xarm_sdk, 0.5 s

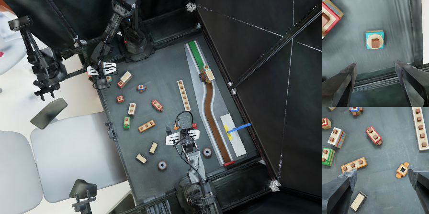R 7 -105 276, -1 69 -72, 97 -18 -18, 62. L -225 329 89, 0 2 -100, -98 22 1, 47. Camera -107 -197 1349, 8 18 -98, 93 -37 1
right.set_servo_cartesian([7.1, -104.8, 275.9, -166.3, -41.9, 70.4])
right.set_gripper_position(836)
left.set_servo_cartesian([-225.2, 328.8, 88.5, 179.5, 1.0, -102.5])
left.set_gripper_position(637)

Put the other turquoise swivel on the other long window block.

right.set_servo_cartesian([6.9, -104.9, 275.8, -166.2, -41.9, 70.4])
right.set_gripper_position(850)
left.set_servo_cartesian([-228.6, 330.0, 72.0, 179.9, -0.1, -104.0])
left.set_gripper_position(642)
